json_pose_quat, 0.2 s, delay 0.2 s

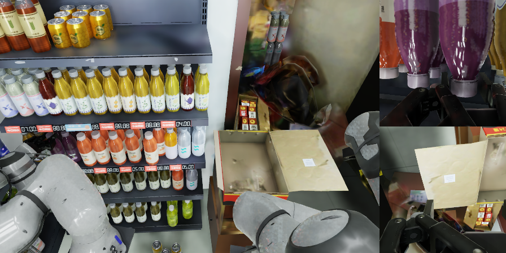R 289 -540 402, 47 2 -88, -4 100 0, 89. L 412 690 187, 98 -4 -22, 4 100 0, 43. Camera -314 -95 1022, 73 12 -68, 17 -99 0
{"right": {"position": [0.289, -0.540, 0.402], "rotation": [0.245, -0.020, 0.969, 0.006], "gripper": 0.089}, "left": {"position": [0.412, 0.690, 0.187], "rotation": [0.626, 0.013, 0.780, -0.013], "gripper": 0.043}}

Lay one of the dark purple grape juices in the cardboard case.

{"right": {"rotation": [0.245, -0.020, 0.969, 0.005]}, "left": {"position": [0.388, 0.683, 0.198], "rotation": [0.630, 0.019, 0.776, -0.016], "gripper": 0.004}}
